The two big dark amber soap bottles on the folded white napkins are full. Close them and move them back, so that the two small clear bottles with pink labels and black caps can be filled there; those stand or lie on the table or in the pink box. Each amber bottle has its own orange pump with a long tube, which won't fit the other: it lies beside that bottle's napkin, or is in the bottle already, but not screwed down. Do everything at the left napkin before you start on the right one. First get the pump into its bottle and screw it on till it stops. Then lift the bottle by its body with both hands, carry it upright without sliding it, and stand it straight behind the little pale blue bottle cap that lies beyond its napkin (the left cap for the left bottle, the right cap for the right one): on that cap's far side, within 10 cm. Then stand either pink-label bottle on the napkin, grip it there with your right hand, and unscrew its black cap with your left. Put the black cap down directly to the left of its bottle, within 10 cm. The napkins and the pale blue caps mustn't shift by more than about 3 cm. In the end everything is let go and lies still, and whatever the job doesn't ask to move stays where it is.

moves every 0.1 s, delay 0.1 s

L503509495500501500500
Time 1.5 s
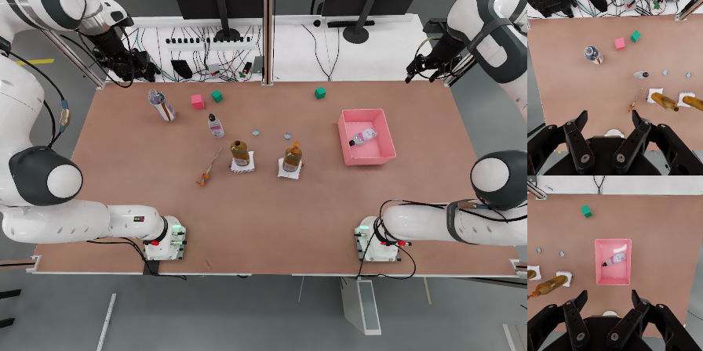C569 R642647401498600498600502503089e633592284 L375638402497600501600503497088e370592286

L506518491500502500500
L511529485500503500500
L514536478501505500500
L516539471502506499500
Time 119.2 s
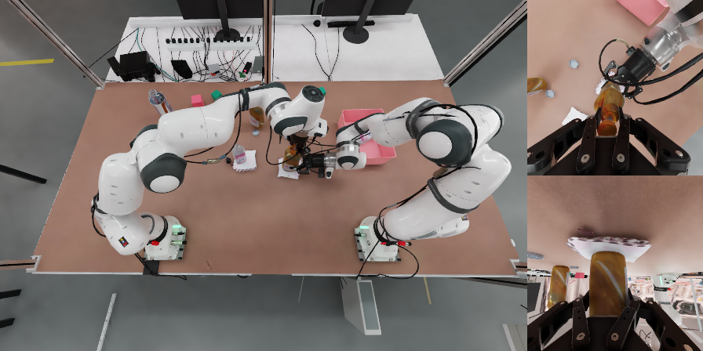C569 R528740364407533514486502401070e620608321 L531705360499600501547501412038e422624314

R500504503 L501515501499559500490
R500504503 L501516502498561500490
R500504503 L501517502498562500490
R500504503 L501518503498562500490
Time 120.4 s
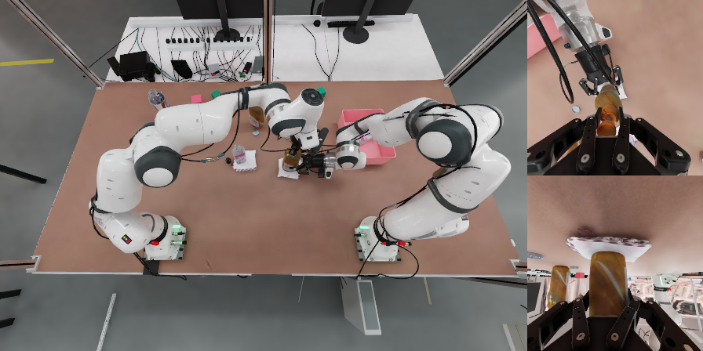C569 R528740364407533514486502401070e620608321 L531705360500600501452501412038e419623317

R501503503
R501503503 L500502501
R501503503 L500504501
R501503503 L500506501
R501503503 L500508501500510500490
R501503503 L500510501500521501490
R501503503 L500511501500532501490
R501504503 L500500500500500500490
R501504503 L500500500500500500490
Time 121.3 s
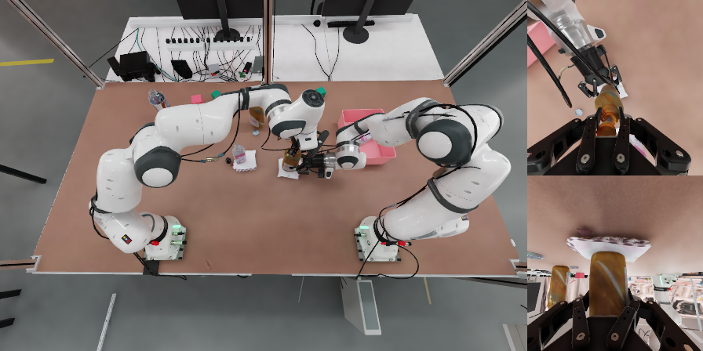C569 R528740364407533514486502401070e620608321 L531705359499600503441502419038e419623317

R501504503 L500500500500497500490
R501504503
R501504503
R501502502 L500500501500499500540
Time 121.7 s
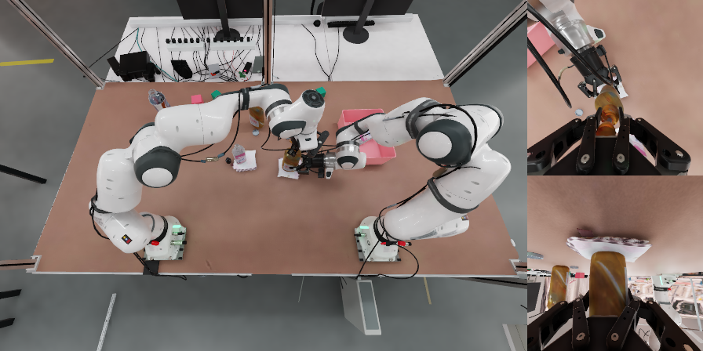C569 R528740364407533514486502401070e620608321 L531705359499600503443502418038e419623317

R500501501 L500500501500499500540
L500490501499500500540
L499479502499500500540
L496467508497498498532
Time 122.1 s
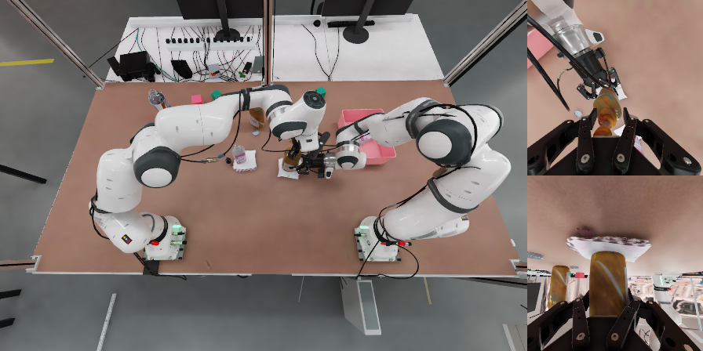C569 R528740364407533514486502401070e620608321 L532704356499600502443501418069e419623316

L494458513496496496520
L491468514493492491508
L487482515491489487500
L484499515490487484500
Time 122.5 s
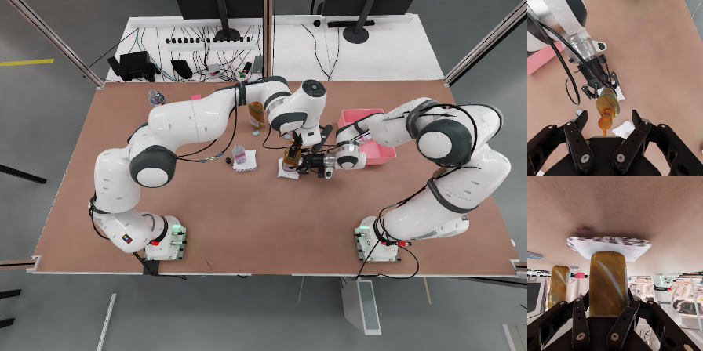C569 R528740364407533514486502401070e620608321 L533694357509599495449500414088e414620317

L481512515490485483500
L478518513491484482500
L476519511492484482500
L475517509494484482500
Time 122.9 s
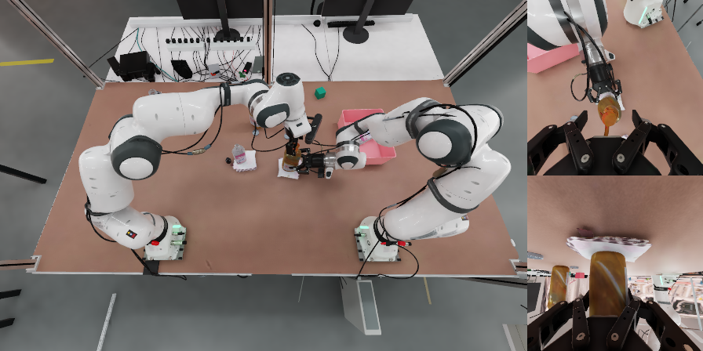C569 R528740364407533514486502401070e620608321 L532698360527595487462498408088e406615319

L475515509496484482500
L475513510497485482500
L475513512499485481500
L479515513500487483500
